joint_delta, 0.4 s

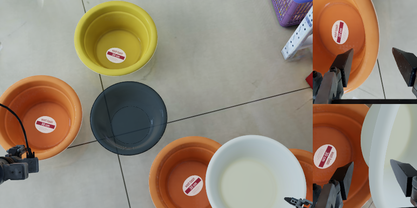R joints -84 -11 -32 105 -51 -4 28, 168 -397 199, 39 43 -81, 41 71 58, 54. L joints 87 -32 -28 -102 28 7 50, 346 400 158, 33 -13 -94, -94 0 -33, 55. Camera 92 10 1440, 31 -1 -95, -4 -100 0

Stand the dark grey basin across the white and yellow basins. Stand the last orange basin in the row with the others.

R493408453533531485578501
